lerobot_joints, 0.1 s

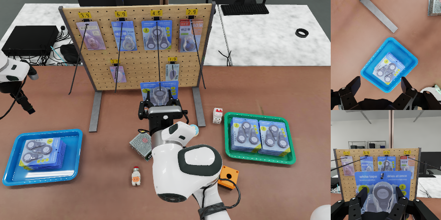R joints -40 -69 81 -125 -25 170 94, 442 19 432, 99 7 -9, 7 -100 1, 66. L joints 2 -17 -3 -128 2 110 44, 460 534 330, -4 4 -100, -71 -71 1, 89. Camera -4 -2 1010, 55 0 -84, 0 -100 0
{"right_j1.pos": -40.0, "right_j2.pos": -68.7, "right_j3.pos": 81.4, "right_j4.pos": -124.6, "right_j5.pos": -24.5, "right_j6.pos": 169.7, "right_j7.pos": 93.6, "right_grip.pos": 74, "left_j1.pos": 2.5, "left_j2.pos": -16.5, "left_j3.pos": -2.9, "left_j4.pos": -128.1, "left_j5.pos": 1.6, "left_j6.pos": 110.1, "left_j7.pos": 44.0, "left_grip.pos": 99}

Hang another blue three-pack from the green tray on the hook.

{"right_j1.pos": -32.7, "right_j2.pos": -70.3, "right_j3.pos": 79.9, "right_j4.pos": -130.1, "right_j5.pos": -24.0, "right_j6.pos": 167.1, "right_j7.pos": 94.9, "right_grip.pos": 73, "left_j1.pos": 0.2, "left_j2.pos": -22.8, "left_j3.pos": 0.4, "left_j4.pos": -142.4, "left_j5.pos": 1.7, "left_j6.pos": 120.1, "left_j7.pos": 63.0, "left_grip.pos": 99}
